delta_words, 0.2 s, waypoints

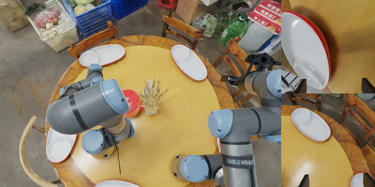R 406 638 331, 13 87 47, 96 0 -26, 88. L -365 1002 306, -37 67 -64, 84 53 6, 88. Camera 1074, 0 92 40, 100 0 0

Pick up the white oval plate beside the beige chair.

L left 3 down 4 near 9 tipnear 2 tipleft 2
